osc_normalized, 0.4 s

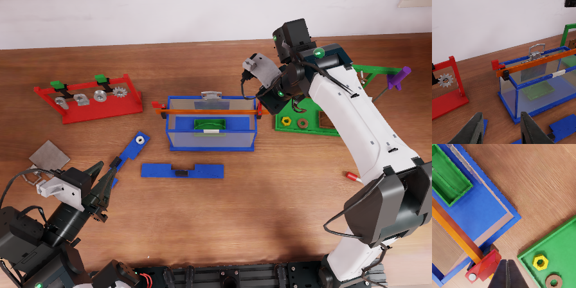R 424 -107 179, 27 24 -93, 73 -68 3, 0. L 232 249 247, 88 -44 -21, -45 -89 -1, 27. Camera 72 27 797, 35 -1 -94, -4 -100 0

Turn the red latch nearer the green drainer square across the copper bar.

[-0.025, -0.082, 0.118, 0.012, -0.054, 0.012, 1.00, 0.000, 0.000, 0.000, 0.000, 0.000, 0.000, 0.42]
